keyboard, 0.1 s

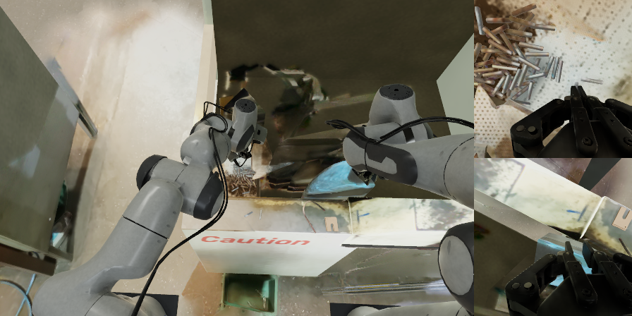R 386 955 402, 12 97 -20, -91 2 -42, 21. L 1 1304 664, -5 100 -3, -47 0 88, 5. Camera 1321, -1 90 44, 100 1 0

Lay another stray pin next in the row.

L> r13 s2 x4
